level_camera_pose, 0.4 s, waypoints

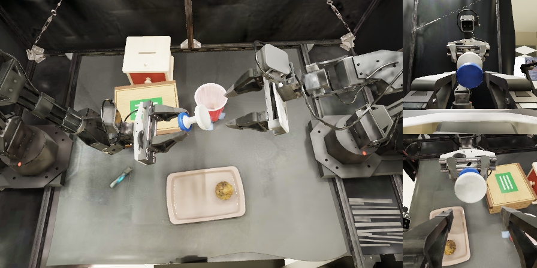R 55 489 290, -86 50 0, 0 0 100, 61. L -44 536 283, 86 -50 0, 0 -1 -100, 44. Camera 818, -1 90 43, 100 1 0
R514622322414550500500500600061 L489634321586450500500499400044

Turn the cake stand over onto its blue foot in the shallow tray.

R512623321414551500500500600062 L489634321586449500500499400028
